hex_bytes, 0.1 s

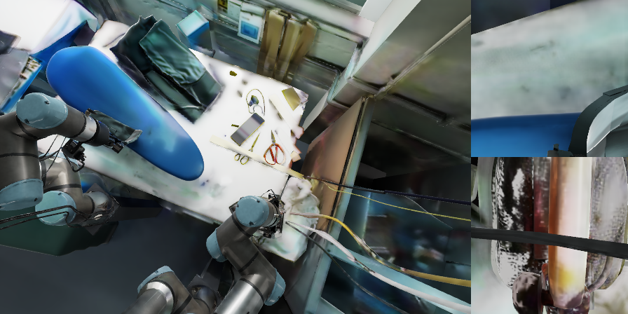R 150 834 -24, 37 93 -7, 18 0 98, 88. L -412 736 228, 5 100 6, -78 0 62, 9. Camera 984, 0 97 24, 100 0 0

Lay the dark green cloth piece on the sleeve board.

8008008008008008000007FC7ED8197FF80D800FF2
